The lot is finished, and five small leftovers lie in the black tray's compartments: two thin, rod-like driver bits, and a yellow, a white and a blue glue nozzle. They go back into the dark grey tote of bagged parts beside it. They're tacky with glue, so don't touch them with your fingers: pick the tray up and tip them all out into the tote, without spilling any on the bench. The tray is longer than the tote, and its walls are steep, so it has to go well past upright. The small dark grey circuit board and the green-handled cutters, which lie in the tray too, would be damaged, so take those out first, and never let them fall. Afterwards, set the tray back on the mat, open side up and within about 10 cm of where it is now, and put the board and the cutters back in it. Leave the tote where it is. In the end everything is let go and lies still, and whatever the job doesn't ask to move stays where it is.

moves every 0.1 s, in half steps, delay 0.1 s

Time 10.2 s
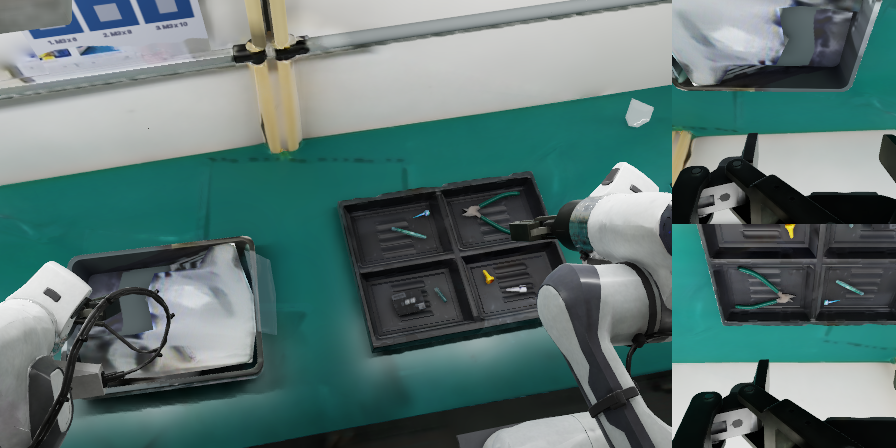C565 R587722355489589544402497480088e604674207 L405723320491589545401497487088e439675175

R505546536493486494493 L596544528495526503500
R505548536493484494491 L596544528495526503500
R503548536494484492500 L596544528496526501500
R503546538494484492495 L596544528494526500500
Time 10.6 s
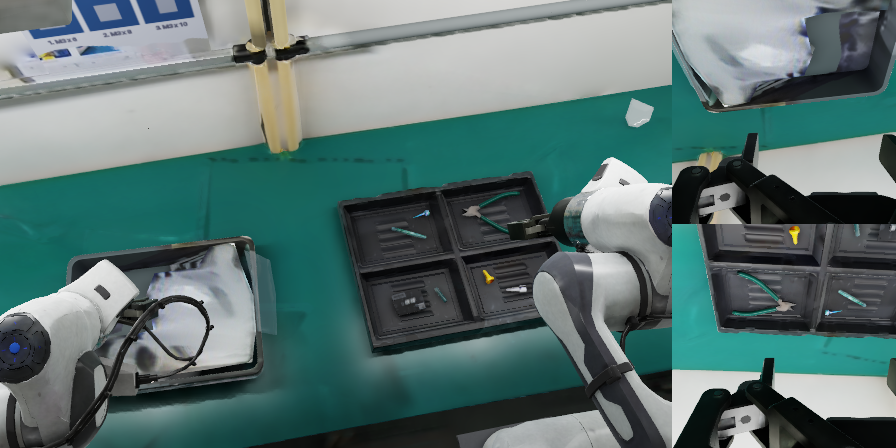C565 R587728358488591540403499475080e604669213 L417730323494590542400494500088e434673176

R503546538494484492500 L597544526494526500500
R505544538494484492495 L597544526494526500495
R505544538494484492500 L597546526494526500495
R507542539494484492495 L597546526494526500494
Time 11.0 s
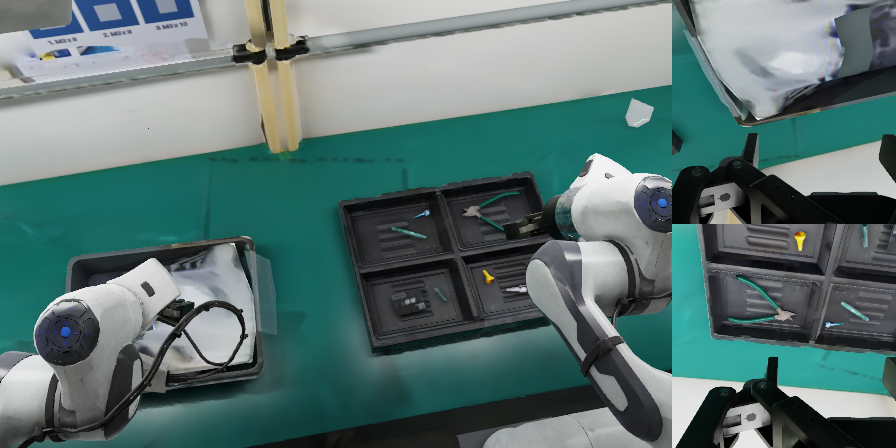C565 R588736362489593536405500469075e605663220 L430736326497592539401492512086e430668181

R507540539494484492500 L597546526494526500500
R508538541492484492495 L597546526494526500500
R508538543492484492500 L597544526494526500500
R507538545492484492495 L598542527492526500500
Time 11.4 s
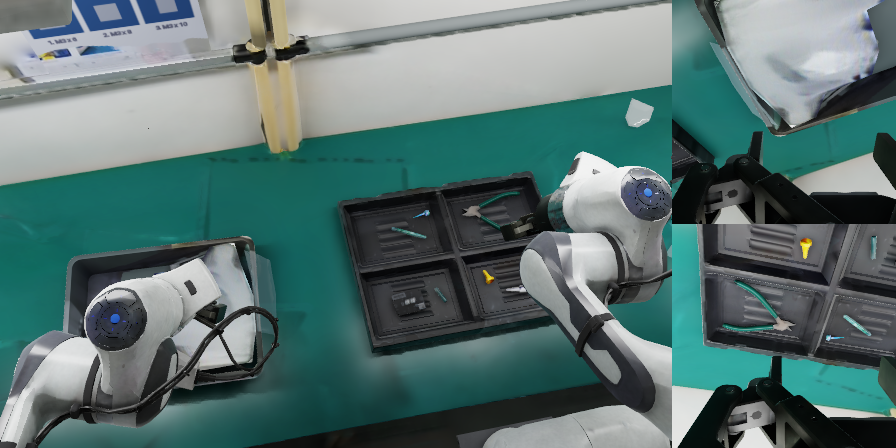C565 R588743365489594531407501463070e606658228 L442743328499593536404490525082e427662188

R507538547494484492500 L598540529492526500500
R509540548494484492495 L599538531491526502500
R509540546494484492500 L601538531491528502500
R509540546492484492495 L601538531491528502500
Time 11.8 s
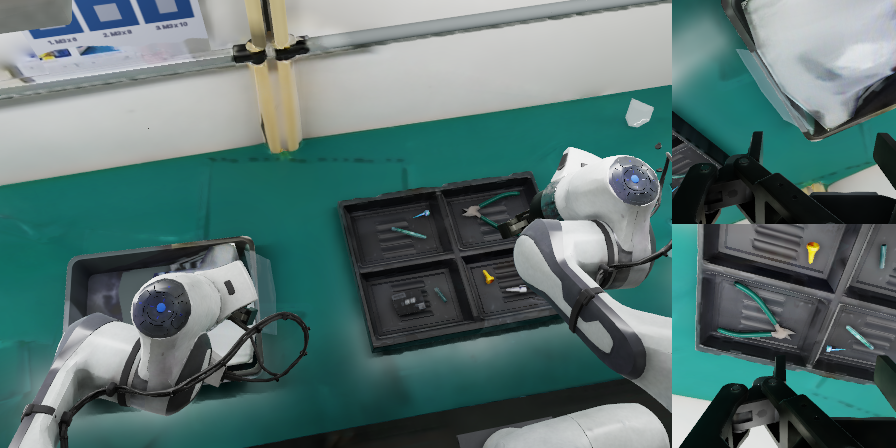C565 R588750368489596527409502458065e605654237 L454750330501595532407489536082e426656198

R509540546492484490500 L601540531492528500500
R509540548494484490495 L601540531490528500500
R509542548494484490500 L601540531490528500500
R509542546494486492495 L601540531490528500495
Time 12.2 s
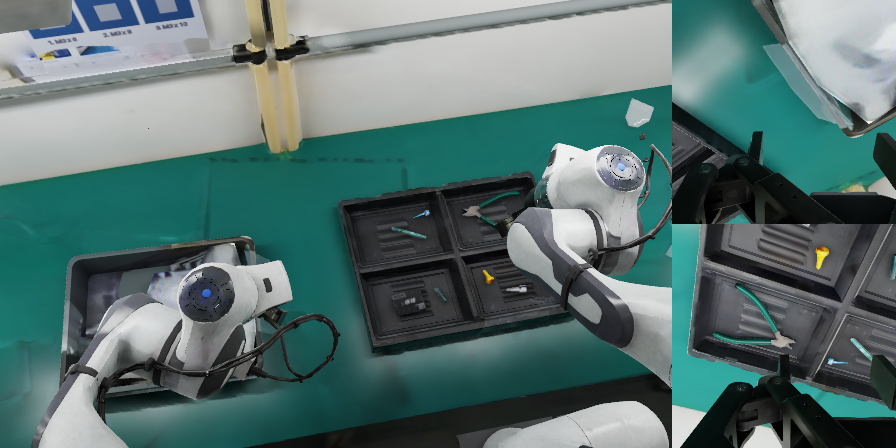C565 R589757373491597522413503451059e604650249 L468757333502596528414488549082e428651213

R509542546494486492500 L603540532490526500495
R507542547494484492495 L603542532492526500495
R507542547494484492500 L603542532491528502500
R505544547493484494495 L601542531491528502500
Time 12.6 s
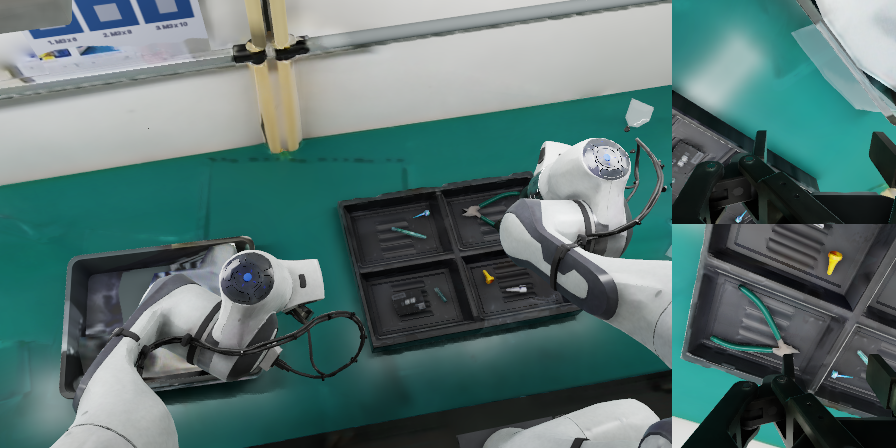C565 R590763376493598518416504446055e602649257 L480763336504597523420489558077e432648225

R505544547493486494500 L599542531491528502500
R502544548493486494495 L597542532493528502500
R501544548493486496500 L597542534493528504500
R501544548493486496495 L595544534493530504500
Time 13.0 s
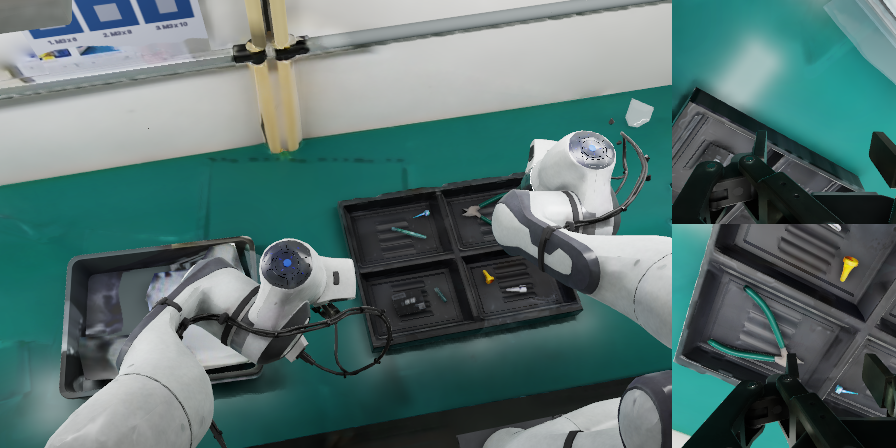C565 R591770379495599514420504441050e600648268 L493769338505598518427491568077e437648238

R502546548493486496500 L597544534493530504500
R502546548493486496495 L597544534493530504500
R502546548493486496500 L595544534493528504500
R502546548493486494495 L595544532492528506495
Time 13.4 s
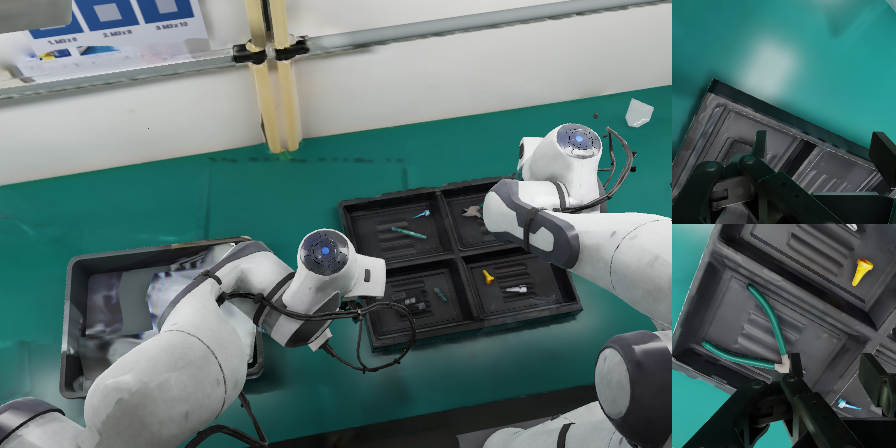C565 R591777383497600509424503436045e596649278 L505776341505599514437493577077e442650251

R502546548495486495500 L593544531492528506495
R502548548495488495495 L594542530492528508494
R501548546495488497500 L594542530492528508500
R503548546493486496495 L592542529492528508500
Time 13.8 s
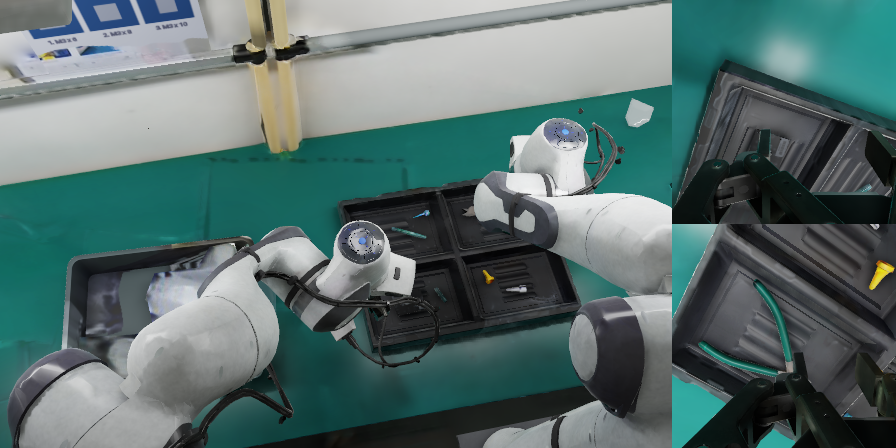C565 R592784387500600505428503431040e592650287 L518782344505599509447494585071e448655264

R501548548493486496500 L593542531492530506500
R499544545495486497495 L589542531492528506500
R498540541495488497500 L582538529492526506500
R495532536497490497500 L568530525494522507500
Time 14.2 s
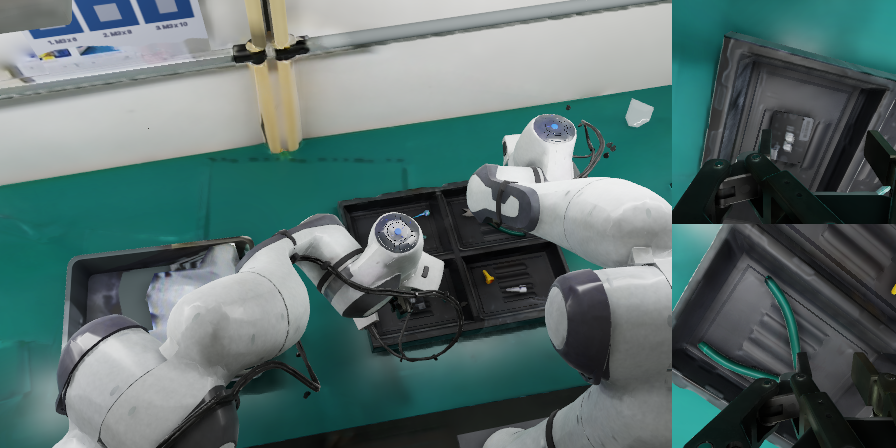C565 R593790391502600502432503427035e588653296 L530789346503600505458497591071e454662274

R494522532496492499500 L558524523495518505500
R493516527498494500500 L549518520497516505500
R494510523 L541514518497514505500
R493508519 L533510516499514504500
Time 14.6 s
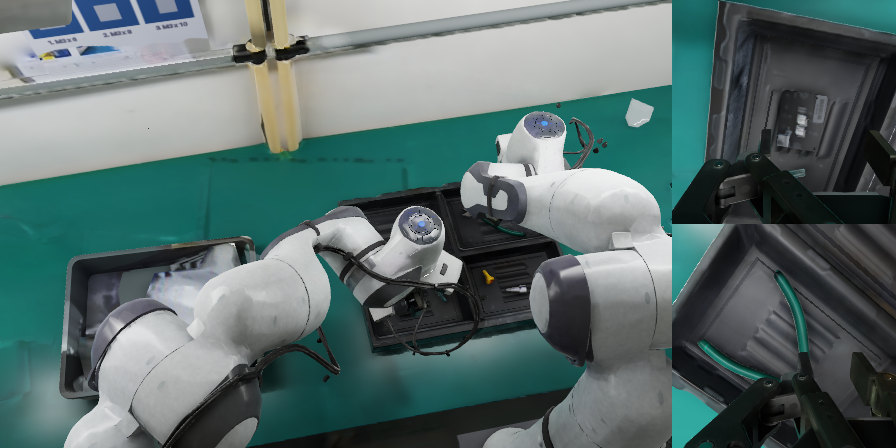C565 R593794393504600500434503425034e585656301 L538793349502600502465499594071e459668281

R494506517500496502500 L529506516499512504500
R494506517 L524504512499510504500
R494504517 L522504512499510504500
R494506517499496504500 L522504510499510504500
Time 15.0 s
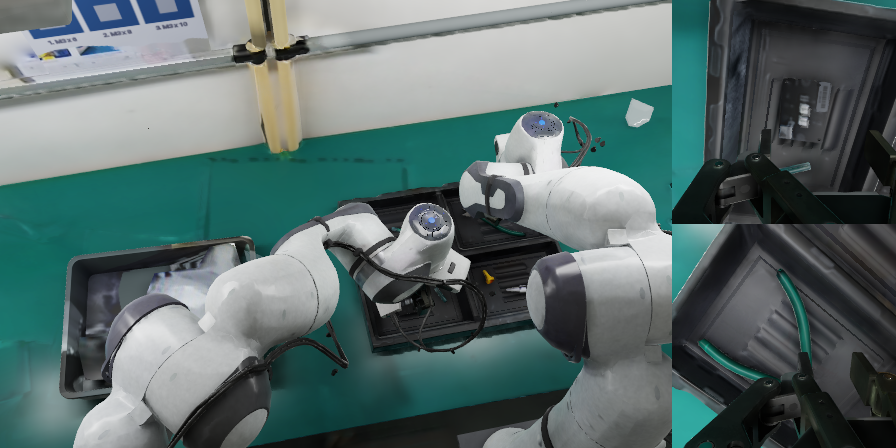C565 R593795394505600499435503424034e585656303 L542795350502600500468500595071e461671283

R494506517 L524506510499510504500
R494506517 L520504509499510504500
R496504516 L515500508501508504500
R496502516 L510498509501506502500
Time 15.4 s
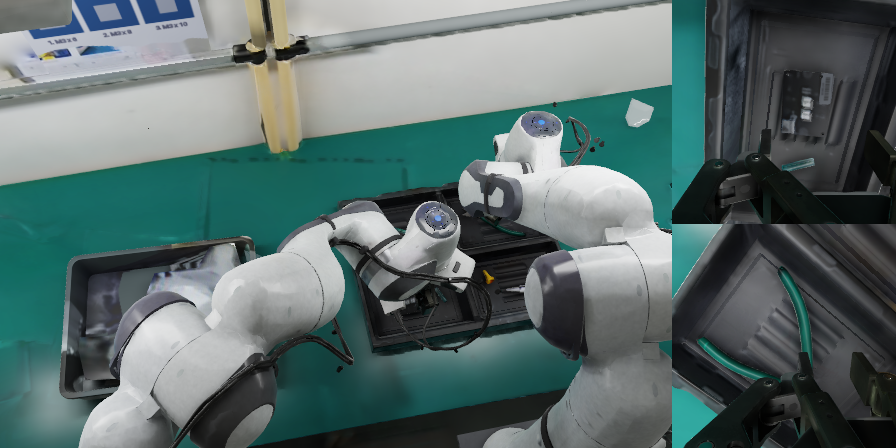C565 R593796394505600499435502424034e584657303 L544796350501600499470501595071e462673285

R495500513 L506496508501506502500
R495500513 L505494505501506502500
R497500512 L505494505501506502500
R500502506 L505496505
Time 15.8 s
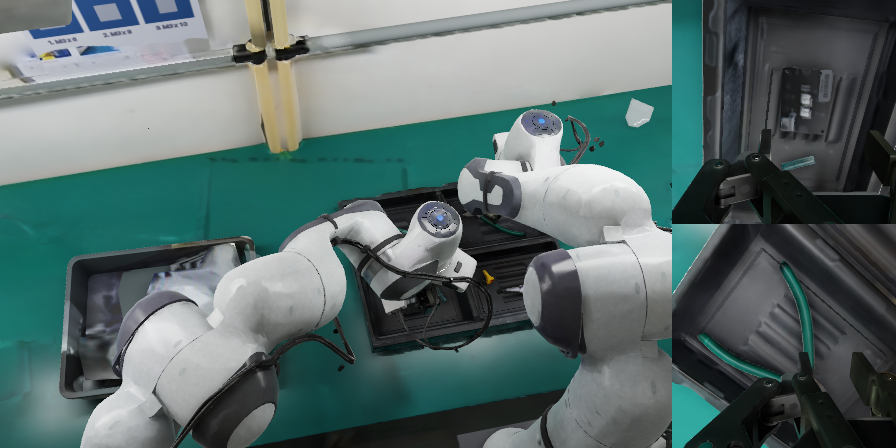C565 R592796395504600500436502423034e584657304 L545796351501600500471501596071e463673285

L503498503
hold
hold
R497498497
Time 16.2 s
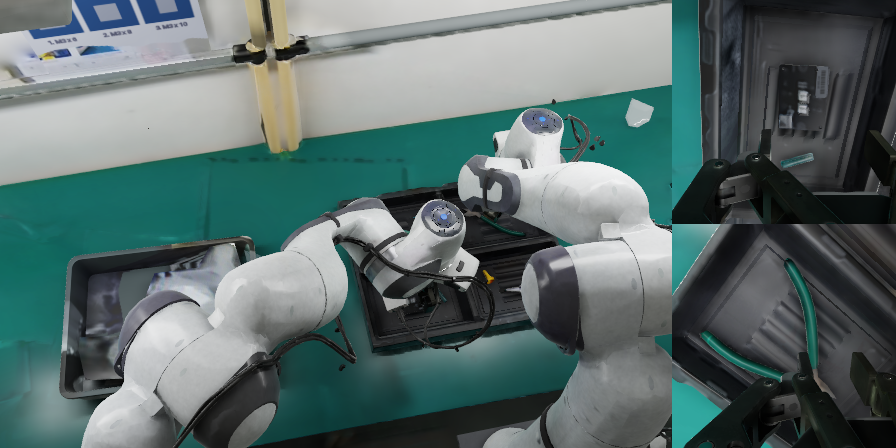C565 R593796396503600499436502423034e584658305 L545796351500600500473500596071e463674285

R499496498
hold
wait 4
R506510501501498504500 L503512497
R511522505502494509500 L505526495
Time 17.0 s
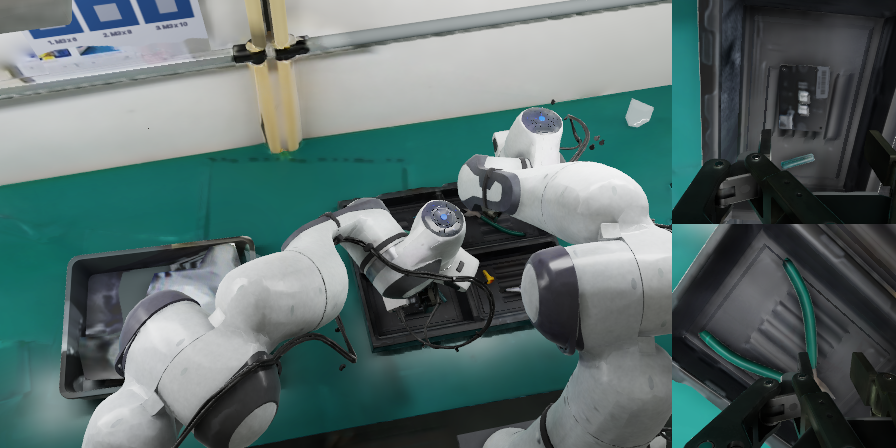C565 R592796396503600499436501423034e584658305 L545796351500600500473500596071e463674285

R516552508503492513500 L508554494500502500500
R520578511503492511500 L510578494
R517592513505494505500 L511586499
R511598513 L511586505
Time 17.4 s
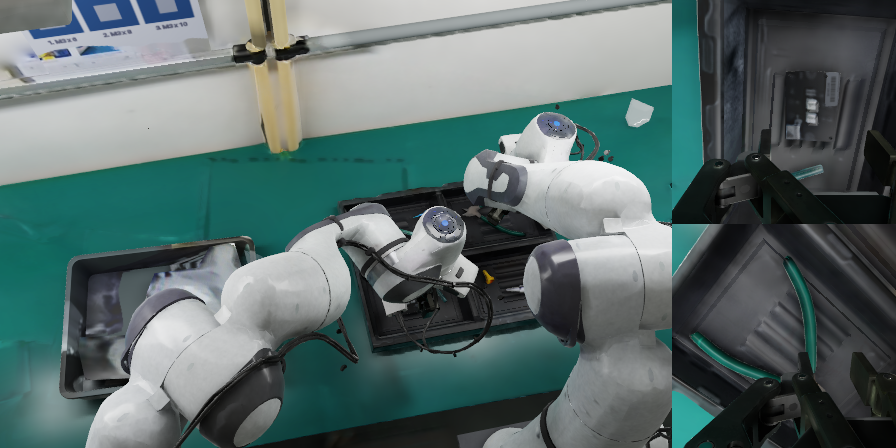C565 R594801396495600499439496421034e585659308 L545802349499600499475501597071e464677287

R505578514 L508564508
R500556515 L508542510
R502532517 L507520512504496499500
R504514516 L507506512504496499500
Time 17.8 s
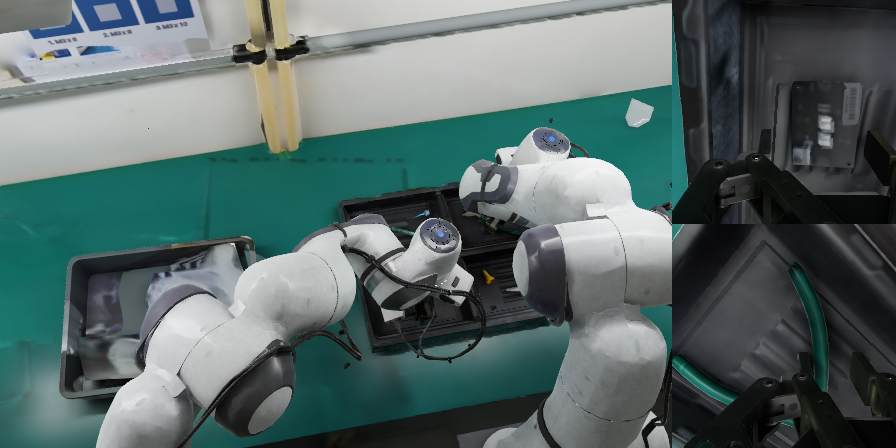C565 R594811396495600499439496421034e585664315 L546812349499600498476502597071e467682290

R505506514 L506500510505496497500
R505504512 L504500507504496499500
R506506510 L502502507504496499500
R504506507 L502502507504496499500
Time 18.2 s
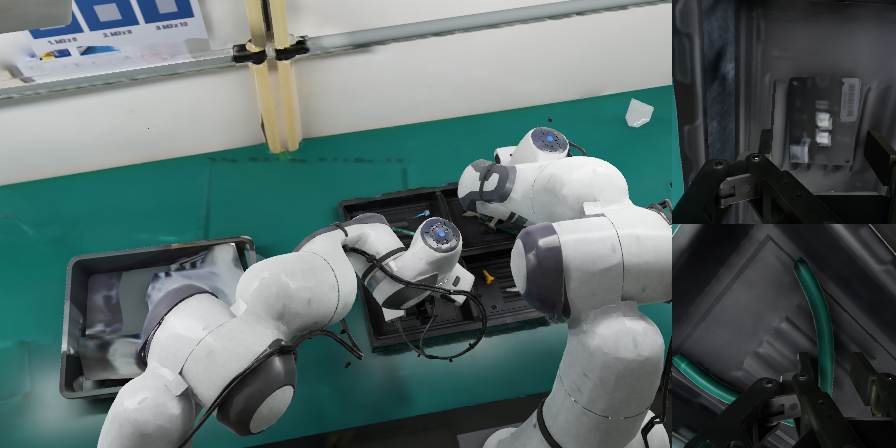C565 R594812397495600499439496421034e584665316 L546812349499600498476502597071e467682290

R505508505 L503502505504494499500
R503508503 L501502502
R502508500500500500466 L500502500502498499460
R500506498500500500466 L498502500500498500460
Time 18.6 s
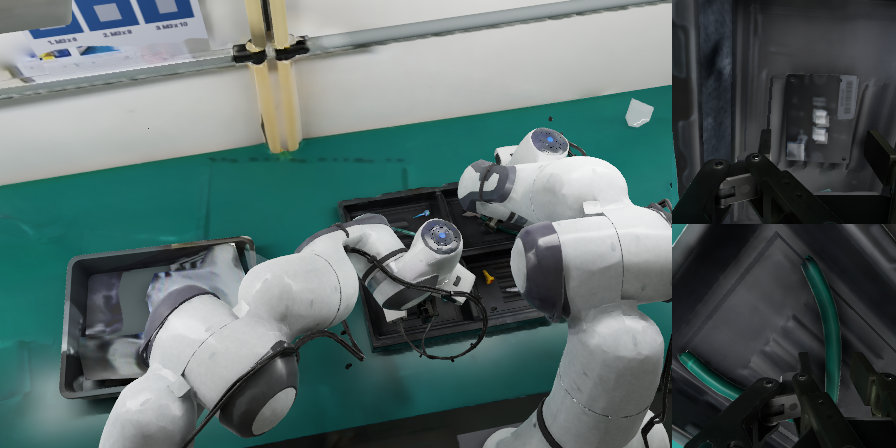C565 R594812398496600501440498420034e584665316 L547812350500600500475500597070e468682290

R500502498500500500466 L496502499500500500460
R500500500500500500482 L497502497500500500460
R500498500500500500488 L495500495500500500460
R500498500500500500488 L495500495500500500460
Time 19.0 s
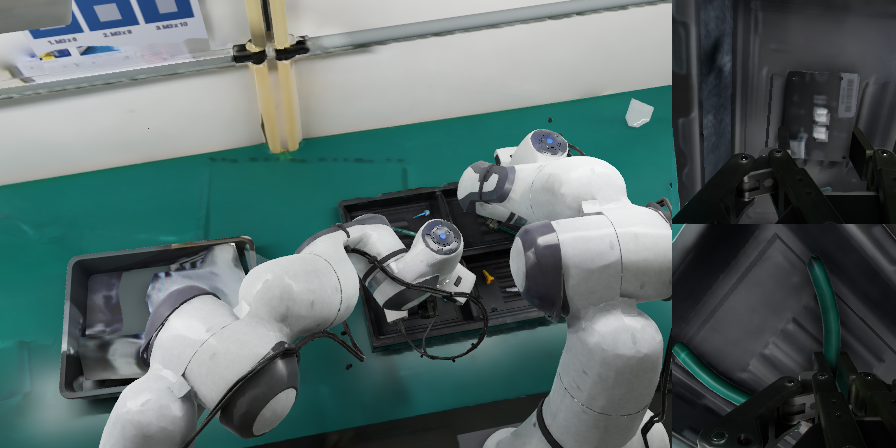C565 R595813398496600501440498420012e584665317 L547812350500600500474500597047e468682290

R500492500500500500488 L495494495500500500460
R500484500 L495486495
R500462500 L495466495
R500442500 L495444495
R500416498 L495420495
R500394492 L492402490
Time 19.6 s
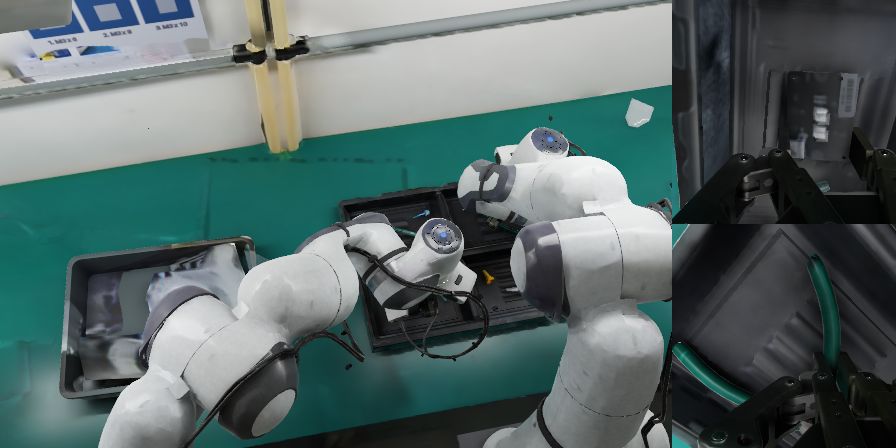C565 R594811399496600502440499420012e585665316 L548810351500600501474499597047e467681289

R501396486 L490406483
R500406482 L489418479494500500490
R499434479494504499490 L487446476492500500490
R500460475495504497490 L486472474490498500490
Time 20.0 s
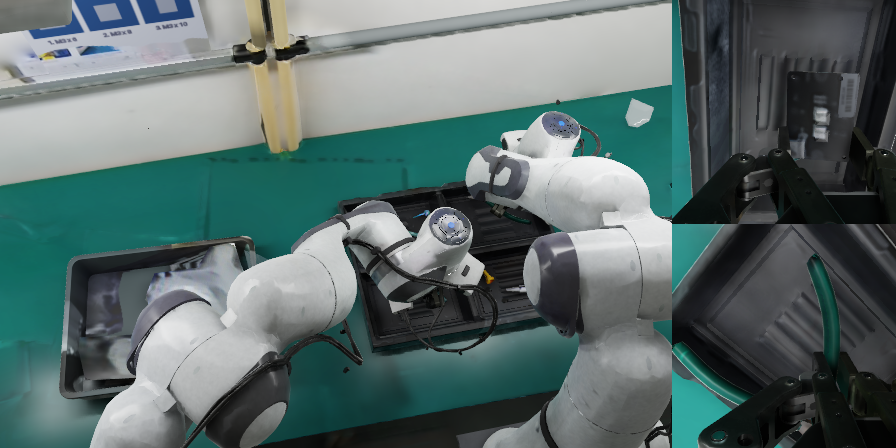C565 R594800401494600503441499419012e586660310 L548798353500600505475496597047e466676286

R500478473495504497490 L486488474490500500490
R502486474493504494490 L486494472490500500490
R502486474493504494490 L488494472490500500490
R502486474495504495490 L490492475490500500490
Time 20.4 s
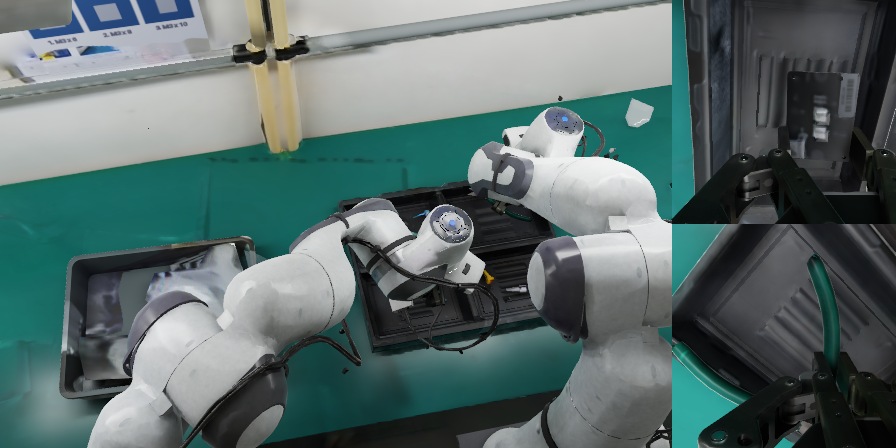C565 R594798400494600503441499419012e587659308 L548797353500600504474496597047e465675285

R501486480497504497490 L489490479492500500490
R500486484 L491488487494502499490
R499488487 L492490492
R501492494 L495494497
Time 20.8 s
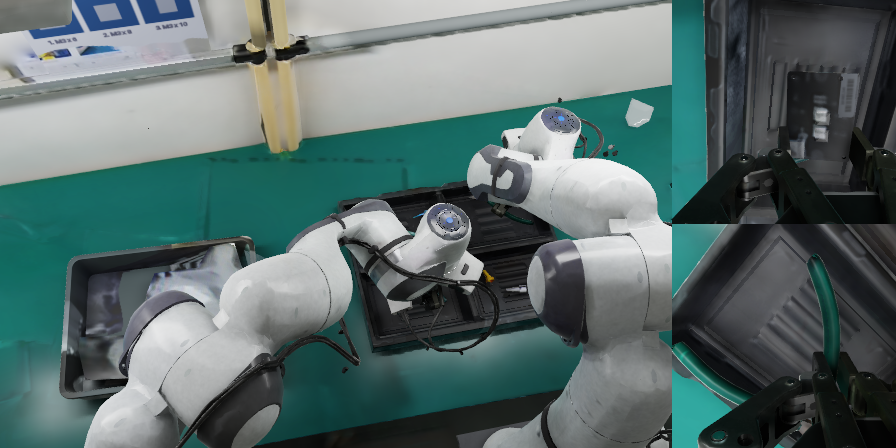C565 R594797398496600501440498420012e586658306 L547796350500600500473500596047e464674285

R500496498
hold
R500504502 L504504501
R501504504 L504504501
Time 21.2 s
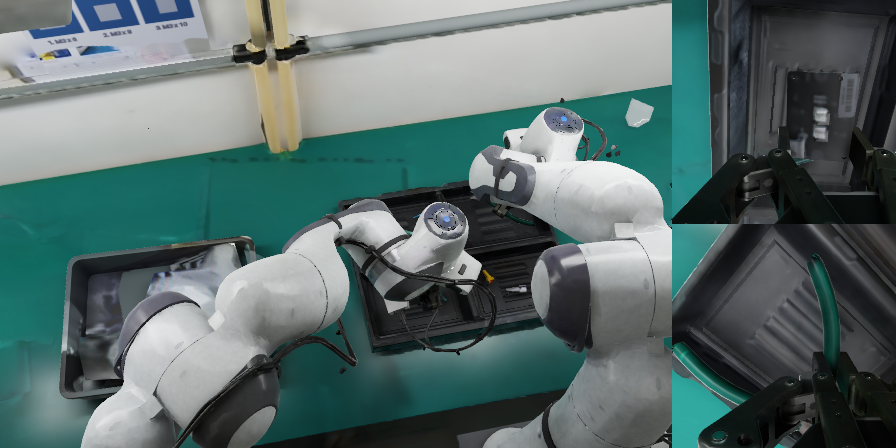C565 R595795397496600501439498421012e587657305 L546795350500600500474500597047e463673284

R501504504 L503502503
R501504504 L503502503
R501504504 L503502503
R501504504 L503502503
R501504504 L503502503
R501504504 L503502503
R509504506 L498502501
R518504509 L490502500
R544504515 L468502496
R568502523 L447502491
R589502531499498498490 L425498487
R600504537 L411492484
R603506540499494498490 L404488480
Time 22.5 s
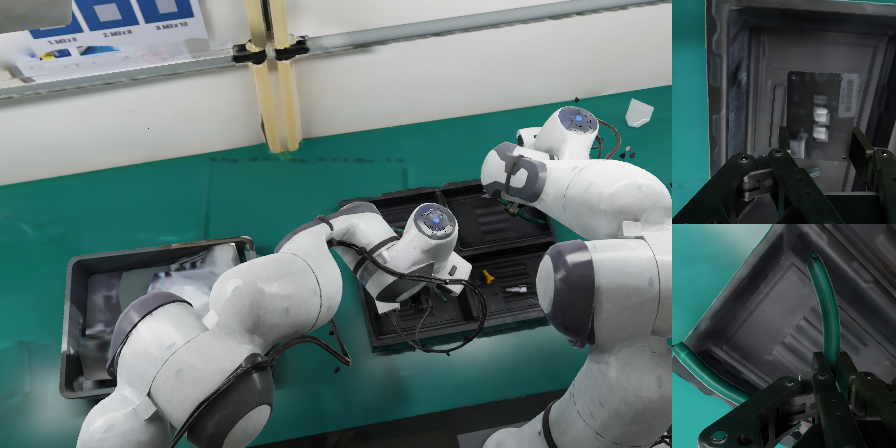C565 R603795398496600501437499422012e589658306 L540797349500600498474501597047e461672284

R601508542499494498490 L403486476
R598510543497494497490 L406486472
R597510543497494497490 L408486471
R598508543497494497490 L408488471
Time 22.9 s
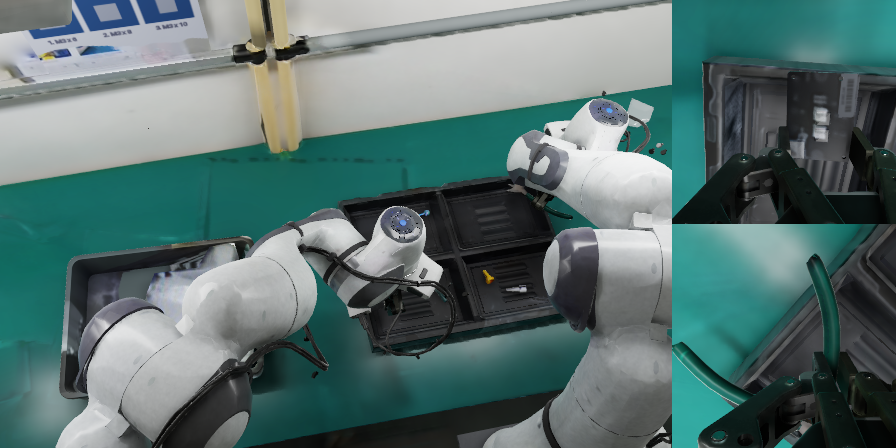C565 R617794402498600501437499422012e592660309 L527797347499600498474501597047e455666280

R598508543499494498490 L410488471
R600508544498494500490 L410488473
R599508541498494500490 L410488473
R598510543498494500490 L412492474
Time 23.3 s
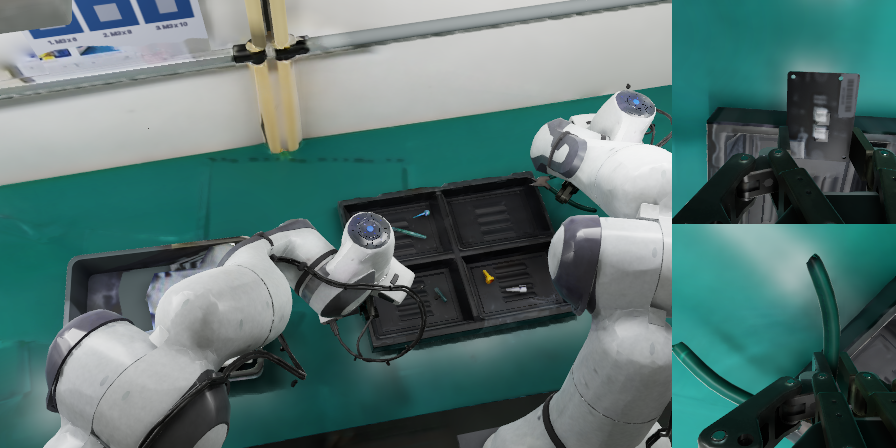C565 R631794406499600501437500422012e595663314 L514796344500600498474502597047e450661275

R598512543498494500490 L414498474
R590528543498494500490 L428518476
R584544542498494501490 L441538479
R561572536500494502490 L463558485
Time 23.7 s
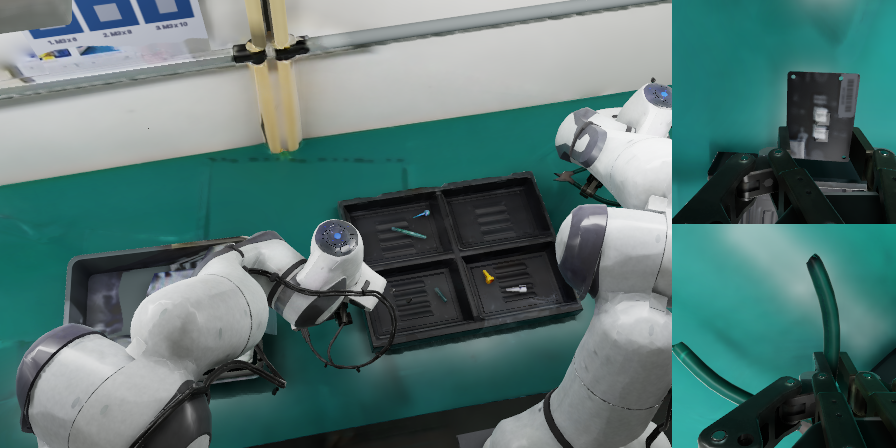C565 R645794409501600500437501422012e600667319 L502798341500600498474502597047e446658272

R538592530499494504490 L479570493
R514596528501494504490 L492568500
R503590530503494505490 L500562506
R501570531505496503490 L504548507
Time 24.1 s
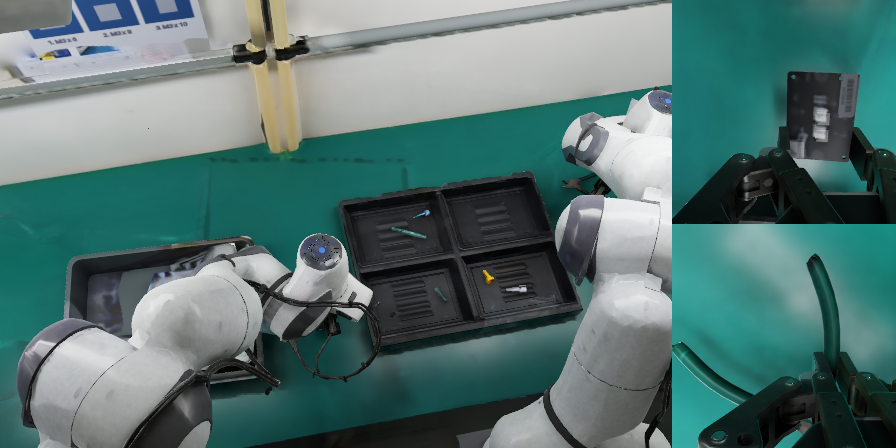C565 R651805409502600497438499422012e602674325 L498806339501600498474502596047e446659274

R501550529507496504490 L506534510
R503534528507496506490 L507522512505500503490
R502524525507496506490 L507516512505500503490
R504518524507496506490 L509510515506498501490
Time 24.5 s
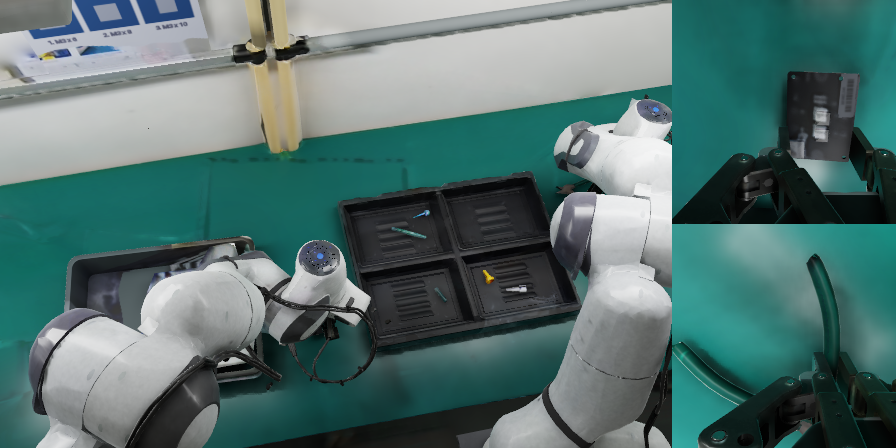C565 R651812410502600497438499421012e603678329 L497811338501600497475503597047e446662278

R502514523507496506490 L511508515506498501490
R502514523507496506490 L508506516506498501490
R500514523507496506490 L508506516506498501490
R500514523507498506490 L508506516506498501490
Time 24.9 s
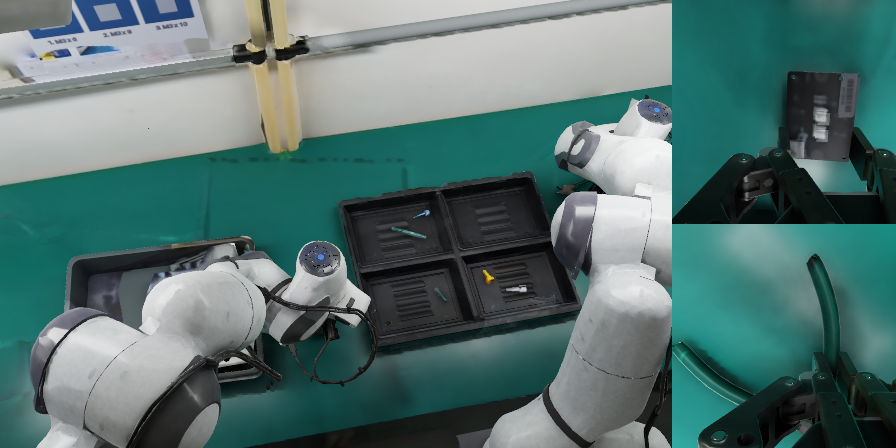C565 R651812410502600497438499421012e603678329 L497812338501600497475503597047e447662278

R503514519505498503490 L509506515506498501490
R503510513504498501520 L509504513506500501522
R502502509502498500520 L508502508504500501522
R499494504502500500520 L505496505502500500522
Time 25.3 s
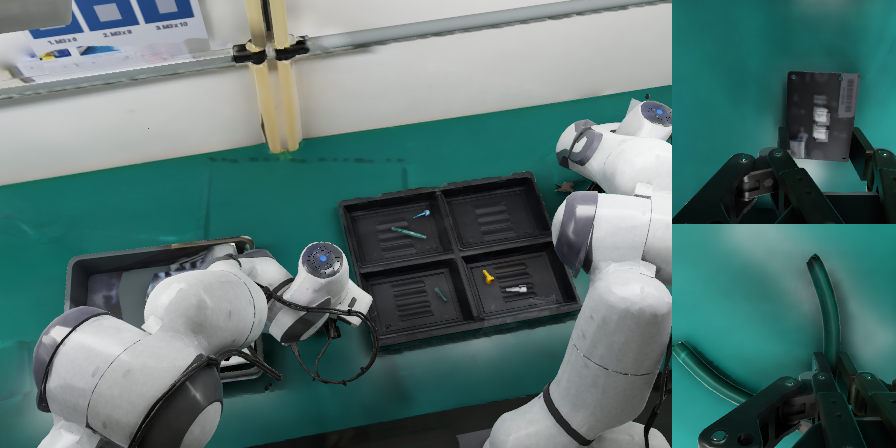C565 R652814413500600499439500421016e604680330 L498812339500600500474500597051e447662279

R498486501500500500512 L500492502500500500514
R497482497 L498482501
R497480495 L496474499
R496470491 L494450499
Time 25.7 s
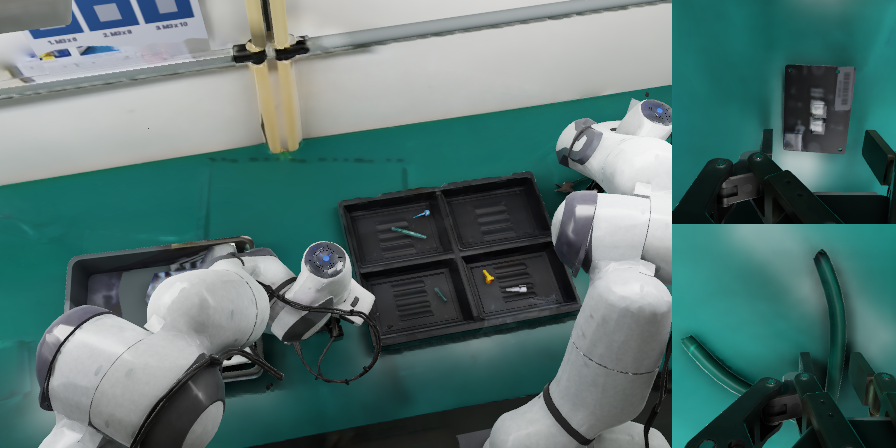C565 R652813414500600500439500420032e604680330 L499812340501600501474500597068e448662279

R497460489 L493428496498498501500
R493442486 L495412505495484505500
R490428481496502501500 L497404514490472506500
R482418473487508503500 L500420525488460507496
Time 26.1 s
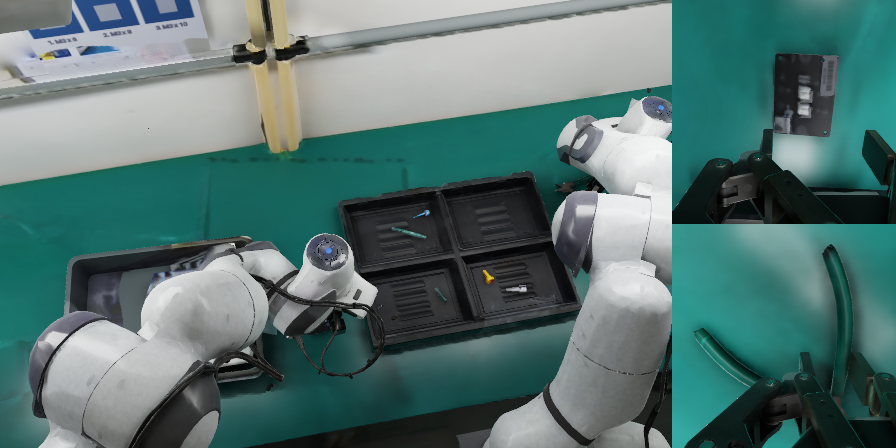C565 R652811416500600502440502420032e604679330 L500805343500600501471499596068e447661276

R474414465481512501500 L506440532484454506500
R467424459473518501500 L512466536482450506493
R461438457469524499500 L515486539482448506500
R459456457466526498500 L518500542480446505495
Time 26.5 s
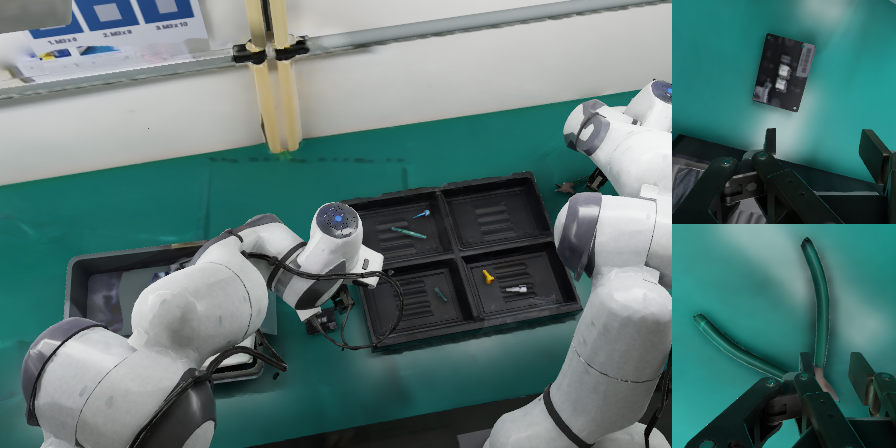C565 R649802415496600496437495423032e603676327 L500796349495600497451500587063e447660275

R462468455464526495500 L522508543480446505500
R467476457464526495500 L524510543478446505500
R473484460463528493500 L526506546480446505500
R476490463463528493505 L526504546480448505500
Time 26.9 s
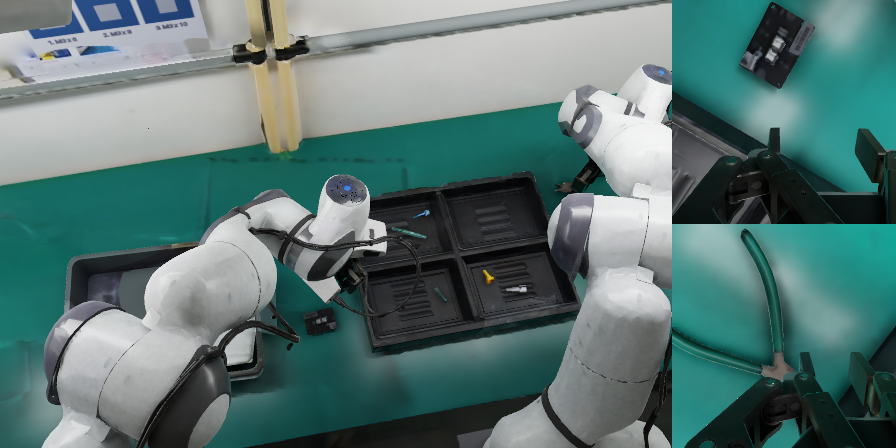C565 R641798411491598483429482432032e601676328 L501797357493599490429502570059e449665282

R478494466461526490505 L528500546480448505500
R480496466461526490506 L528498544481448503493
R479494468461526490500 L530498547481446503493
R479492468461526490500 L530498547481446503491
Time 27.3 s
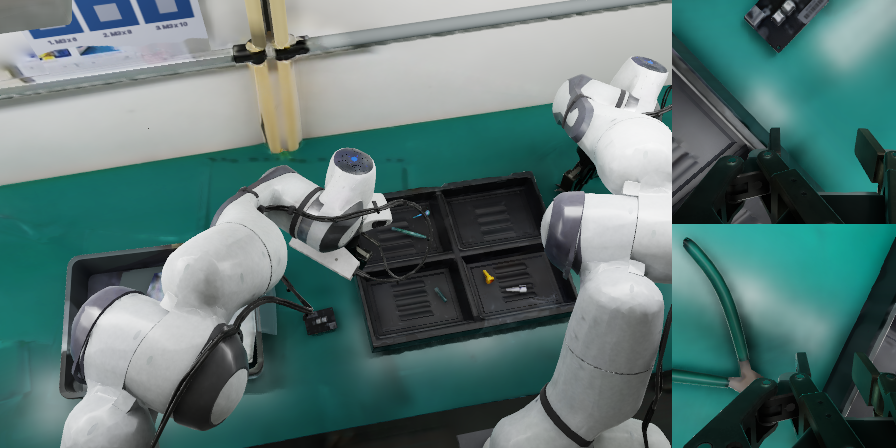C565 R635799408487594470423471444037e601680331 L503797365492598483413502549055e452672289

R477490469463526491500 L530498547479446503500
R474490471463526491500 L532498547479448501500
R471490474463528491500 L532496547479448501500
R469490476465528493500 L532496547481450501500
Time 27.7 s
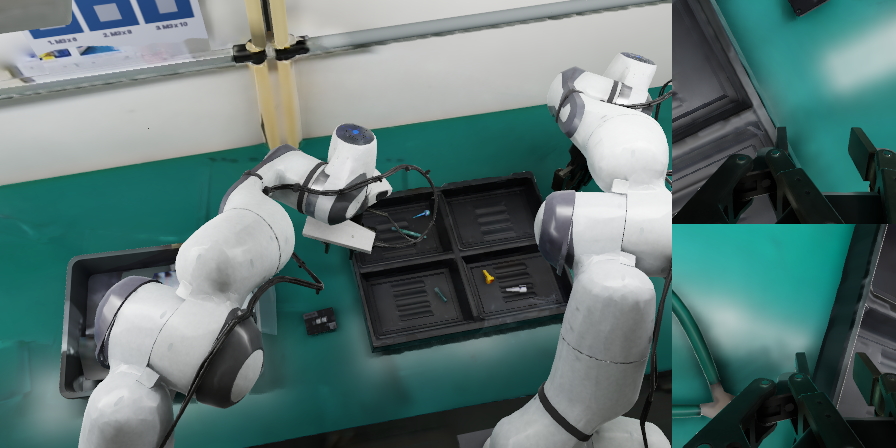C565 R630799404483588457417463457038e600686335 L505798373494597475403500523049e455681296

R470490480468526494500 L531496543482454500500
R478490482473522493500 L529494534484462498500
R485488484477518492500 L526494527486468497494
R489486485481516493500 L524490520486474497494
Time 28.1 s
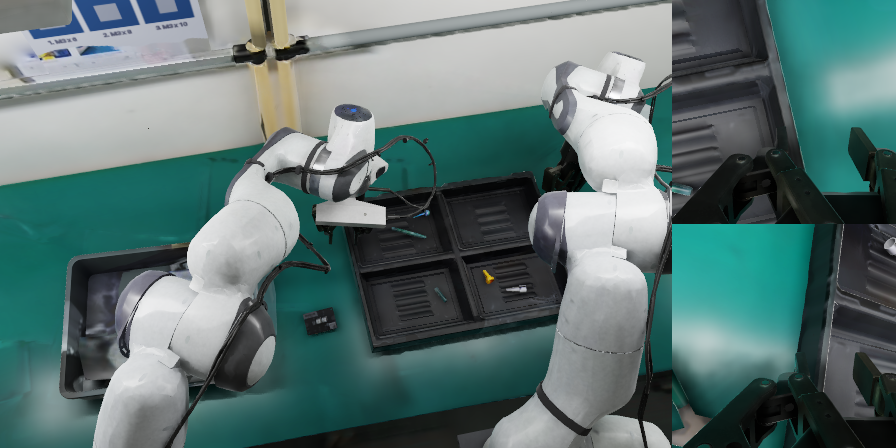C565 R625799402478582448414458470038e601691338 L507799380497595469400497501049e457690301

R493484486483516494500 L523488516486476497494
R493484486485516494500 L521486514487478495500
R495484486485514494500 L520488511489482495500
R495484486485512494500 L520488509489484493500
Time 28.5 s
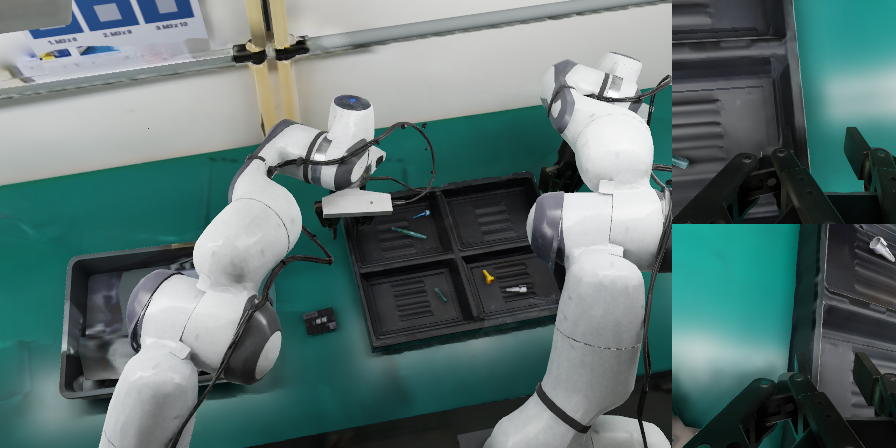C565 R623800401476580445413457475038e601694339 L508799384498594467401495489043e459697304

R493484488485512494500 L518488509489484493500
R495486488487512493500 L517486504489488493500
R498486491489510493500 L515486500491492494500
R500484490492510492500 L514486495492496492500
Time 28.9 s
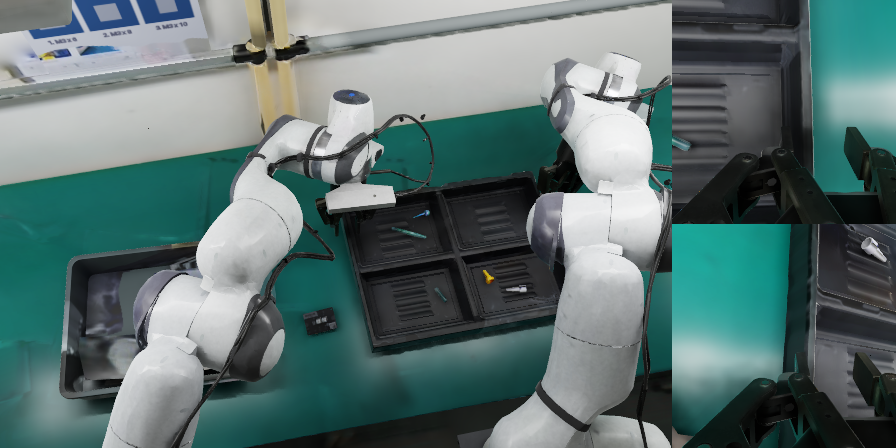C565 R622800401475578443413456478038e601695340 L509799386500594466402493483043e459701306

R500484490491508494500 L513486491492496492500
R500482490491508494500 L511484490492498492500
R502484492493506494500 L511484490492498492500
R503490495495504495500 L508486494494498492500
